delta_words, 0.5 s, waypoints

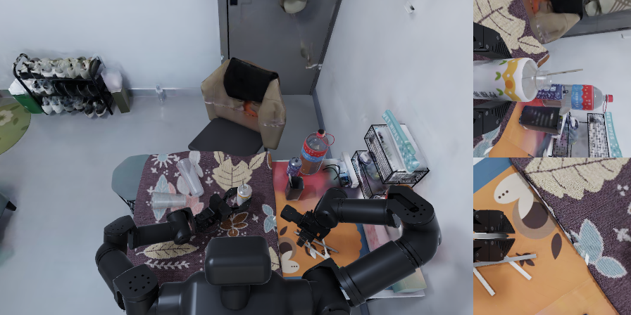R 281 1187 365, -3 100 1, 57 1 82, 7. L 47 1168 574, 71 26 65, 67 0 -74, 63. Camera 1245, 1 83 55, 100 -1 0

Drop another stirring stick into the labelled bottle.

R left 64 up 96 away 58 tipaway 12 ccw 1 tipleft 18 close 7 L right 0 tipaway 0 close 4
